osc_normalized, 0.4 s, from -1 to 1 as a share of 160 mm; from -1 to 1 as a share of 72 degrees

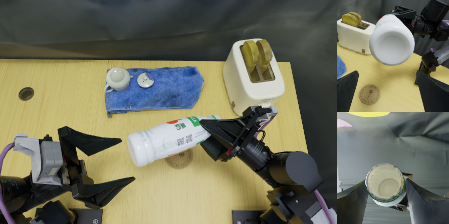R 204 -73 346, 65 75 12, -8 22 -97, 53. L 134 92 357, 43 -90 9, -89 -40 22, 86. Camera 50 -3 818, 37 0 -93, 1 -100 0

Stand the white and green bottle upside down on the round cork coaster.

[0.002, 0.001, -0.002, -0.001, 0.006, 0.001, 0.72, 0.009, -0.022, 0.015, -0.011, 0.004, -0.003, -0.99]
